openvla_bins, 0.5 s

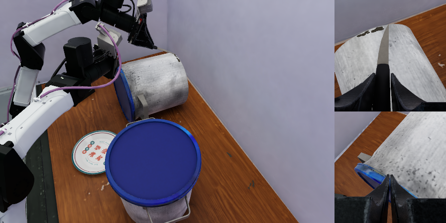R -171 -172 790, 41 -54 73, 86 49 -13, 0. L -59 -253 843, 89 29 35, 2 76 -65, 17. Camera 786, 0 -66 -75

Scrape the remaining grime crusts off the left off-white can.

129 132 142 141 117 146 0 129 132 137 127 121 129 0
